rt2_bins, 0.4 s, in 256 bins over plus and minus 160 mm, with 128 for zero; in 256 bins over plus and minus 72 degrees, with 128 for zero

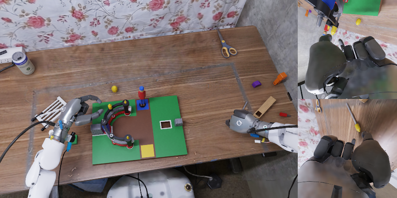R 421 -421 45, 47 -45 -76, -69 -72 0, 30, tips -67 -145 225, -65 -185 227, -24 -140 128, -9 -151 127, 10 -155 115. L 548 162 166, 12 -85 -51, 99 14 0, 27, tips -67 154 208, -66 190 208, -31 151 116, -11 156 108, 6 158 101. Camera 112 38 1037, 45 -8 -89, -17 -98 0

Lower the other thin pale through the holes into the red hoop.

0 139 120 126 142 143 128 168 128 128 128 128 128 128 128 128 128 128 128 128 128 128 128 128 128 128 128 128 128 175 128 128 128 128 128 128 128 128 128 128 128 128 128 128 128
